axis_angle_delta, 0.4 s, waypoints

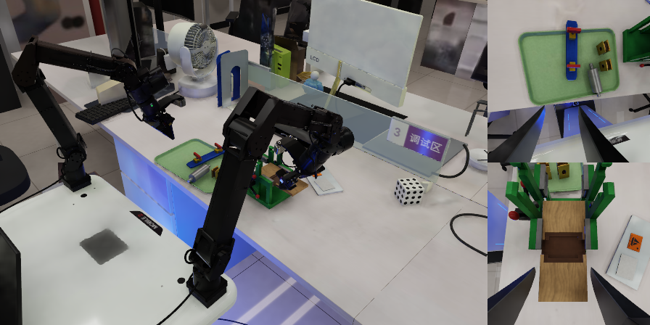R 367 -258 97, 4 52 -86, 100 -8 0, 78. L 265 162 129, 36 -18 -91, -16 -98 13, 46. Camera -377 -765 754, 61 57 -55, 68 -73 0

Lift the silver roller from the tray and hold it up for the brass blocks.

right position: 0.0 -1.2 2.3; rotation: -0.91 -0.33 -0.25 0.7; gripper: 7.9
left position: 2.4 -11.4 -6.6; rotation: 0.29 0.79 0.54 29.2; gripper: 4.7
